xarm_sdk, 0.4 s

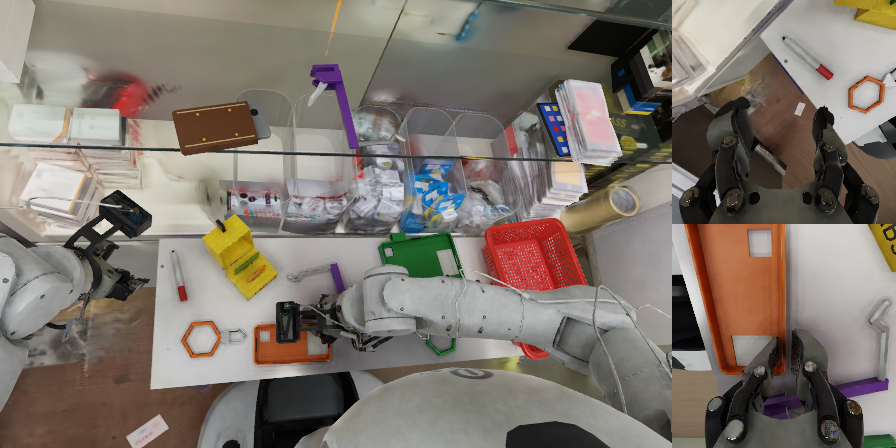R 239 54 19, -1 36 -93, 100 -1 -1, 12. L 324 384 126, 29 -23 -93, -62 -79 0, 62. Camera 139 197 855, 34 -23 -91, -7 -97 22
right.set_servo_cartesian([238.6, 53.6, 19.0, -179.4, -21.0, 89.3])
right.set_gripper_position(84)
left.set_servo_cartesian([324.3, 383.7, 126.4, -179.9, -21.7, -38.1])
left.set_gripper_position(436)

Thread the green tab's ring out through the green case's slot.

right.set_servo_cartesian([237.6, 53.1, 24.5, -179.3, -21.1, 89.2])
right.set_gripper_position(157)
left.set_servo_cartesian([324.2, 383.8, 126.3, -179.9, -21.6, -38.0])
left.set_gripper_position(442)
